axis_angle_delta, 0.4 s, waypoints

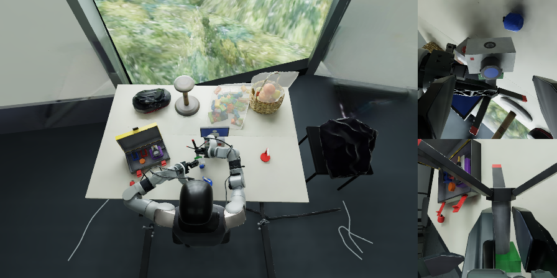R 367 32 97, 32 78 -54, 27 -62 -74, 16. L 281 54 118, 52 -53 -66, 1 78 -62, 67. Camera -144 -41 1193, 47 1 -88, 1 -100 0

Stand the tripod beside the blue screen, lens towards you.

right position: -0.1 0.1 0.1; rotation: 0.43 0.12 0.89 0.3; gripper: 0.0
left position: 0.4 -0.9 -0.8; rotation: -0.79 0.51 -0.35 1.2; gripper: 6.8
